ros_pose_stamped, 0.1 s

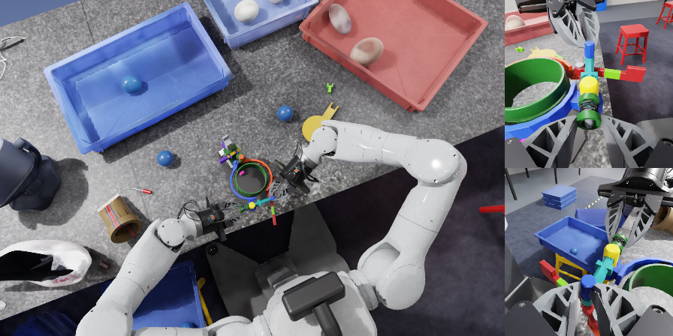R 319 -64 195, -31 79 -53, 92 38 4, 13. L 325 61 175, -2 -85 -53, -99 7 -8, 21. Camera 191 77 1257, 22 -10 -97, -41 -91 0
right_pose: {position: {x: 0.3188, y: -0.0642, z: 0.1945}, orientation: {x: -0.478, y: -0.732, z: -0.283, w: 0.395}}
right_gripper: {position: 0.0130}
left_pose: {position: {x: 0.3246, y: 0.0606, z: 0.1754}, orientation: {x: 0.580, y: -0.654, z: 0.357, w: 0.330}}
left_gripper: {position: 0.0212}

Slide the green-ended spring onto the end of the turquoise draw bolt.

right_pose: {position: {x: 0.3186, y: -0.0641, z: 0.1946}, orientation: {x: -0.478, y: -0.732, z: -0.283, w: 0.395}}
right_gripper: {position: 0.0000}
left_pose: {position: {x: 0.3247, y: 0.0559, z: 0.1744}, orientation: {x: 0.577, y: -0.655, z: 0.357, w: 0.334}}
left_gripper: {position: 0.0000}
